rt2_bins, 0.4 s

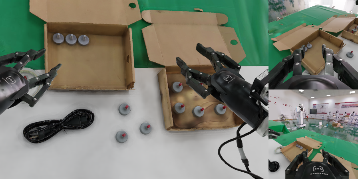R 426 -140 206, 79 44 -42, 50 -87 3, 62. L 420 195 187, 62 -66 -42, -74 -67 -3, 42. Camera 141 210 865, 28 -28 -92, -11 -96 26

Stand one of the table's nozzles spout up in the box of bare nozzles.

0 96 159 89 107 168 161 165 107 89 112 146 147 62 224
